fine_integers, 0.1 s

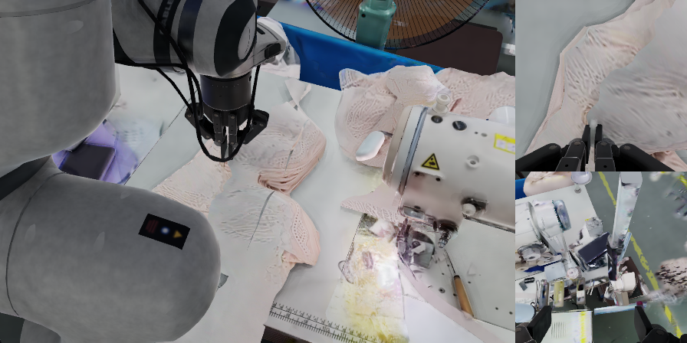R 350 -359 402, 48 0 -88, 1 -100 0, 89. L 400 515 48, 1 0 -100, 53 -85 0, 9. Camera -103 13 724, 53 46 -71, 67 -75 1
34977,-35866,40225,30431,102,7746,8866,39953,51487,4830,-30185,-8612,-100,877

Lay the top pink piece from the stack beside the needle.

34978,-35866,40227,30430,103,7746,8869,40022,51496,4800,-30184,-8600,-107,0
